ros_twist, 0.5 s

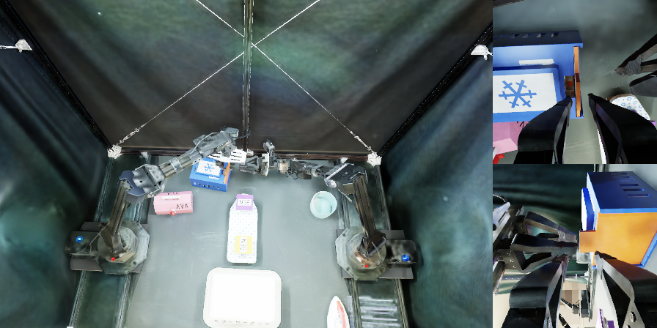R 318 13 112, -3 100 1, 0 1 -100, 27. L 304 72 125, 1 -1 -100, -16 -99 1, 16. Camera -220 6 1255, 43 -1 -90, 2 -100 2

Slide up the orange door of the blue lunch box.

right_twist: {linear: {x: 0.000, y: 0.000, z: 0.000}, angular: {x: 0.00, y: 0.00, z: 0.00}}
right_gripper: {position: 0.026}
left_twist: {linear: {x: 0.002, y: -0.002, z: -0.015}, angular: {x: -0.02, y: -0.01, z: 0.01}}
left_gripper: {position: 0.011}
